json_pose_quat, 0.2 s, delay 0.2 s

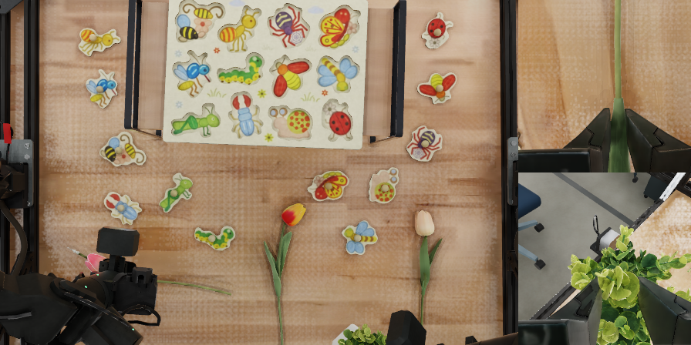R -283 -165 201, -42 70 -57, 76 62 19, 24. L -169 235 42, -3 -19 -98, -99 11 1, 10. Camera 3 5 871, 1 1 -100, 0 -100 -1
{"right": {"position": [-0.283, -0.165, 0.201], "rotation": [0.373, -0.343, -0.818, -0.273], "gripper": 0.024}, "left": {"position": [-0.169, 0.235, 0.042], "rotation": [0.074, 0.663, -0.742, 0.062], "gripper": 0.010}}

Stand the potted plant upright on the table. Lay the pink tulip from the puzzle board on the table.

{"right": {"position": [-0.287, -0.167, 0.180], "rotation": [0.376, -0.336, -0.819, -0.271], "gripper": 0.000}, "left": {"position": [-0.168, 0.235, 0.042], "gripper": 0.000}}
